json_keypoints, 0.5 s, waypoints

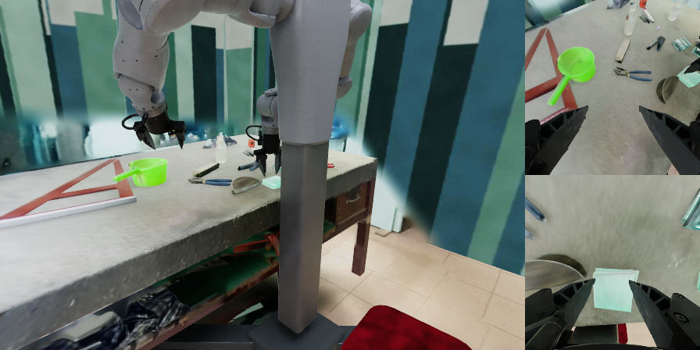R 192 -63 42, 1 0 -100, -15 -99 0, 53. L 289 294 178, 40 -40 -82, -71 -71 0, 81. Camera -546 720 384, 67 -67 -31, -71 -71 0
{"right": {"points": [191.5, -62.8, 162.0, 197.7, -26.9, 42.1, 187.0, -98.7, 41.9]}, "left": {"points": [241.1, 342.1, 276.4, 253.3, 258.3, 177.5, 325.0, 329.5, 177.7]}}

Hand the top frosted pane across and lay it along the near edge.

{"right": {"points": [188.4, -62.8, 152.9, 194.2, -27.3, 33.0, 183.5, -98.4, 32.9]}, "left": {"points": [241.6, 342.6, 276.5, 253.3, 258.1, 177.8, 326.0, 330.2, 177.8]}}
